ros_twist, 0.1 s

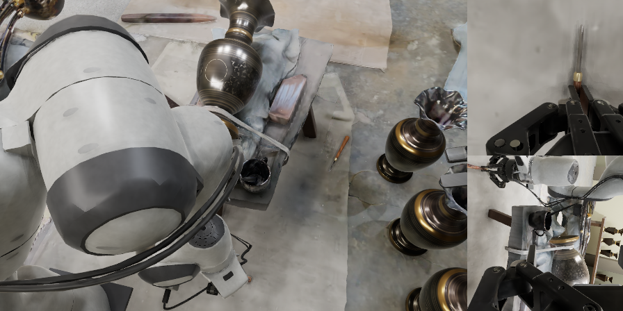R 300 -302 470, -12 90 -42, -9 41 91, 86. L 169 26 17, 0 -5 -100, 100 3 0, 9. Camera 3 -46 899, 51 11 -86, 22 -98 0

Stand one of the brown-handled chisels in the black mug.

right_twist: {linear: {x: 0.000, y: 0.000, z: 0.000}, angular: {x: 0.00, y: 0.00, z: 0.00}}
right_gripper: {position: 0.085}
left_twist: {linear: {x: -0.001, y: 0.001, z: 0.031}, angular: {x: 0.00, y: 0.00, z: 0.00}}
left_gripper: {position: 0.000}
